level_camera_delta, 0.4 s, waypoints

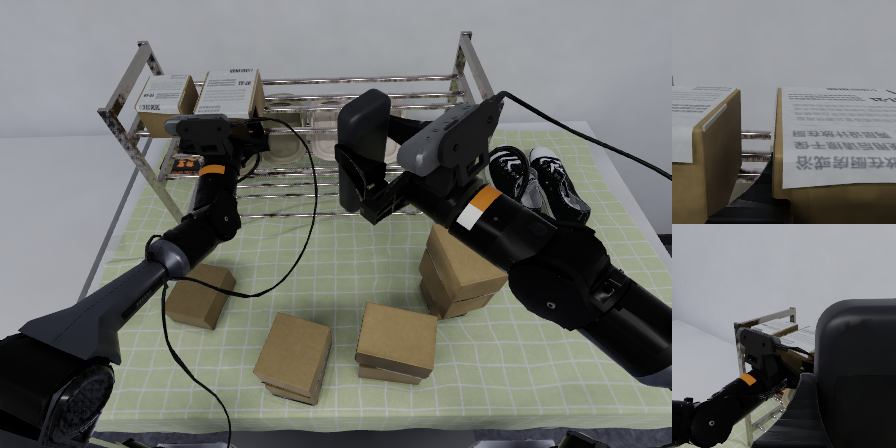R 25 266 302, -69 0 73, 73 0 69, 62. L -195 390 516, -1 -11 99, 100 -1 1, 77. Camera 749, -3 82 58, 100 3 0

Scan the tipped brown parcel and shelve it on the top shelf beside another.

R501499500501500500459 L500506512500501500483
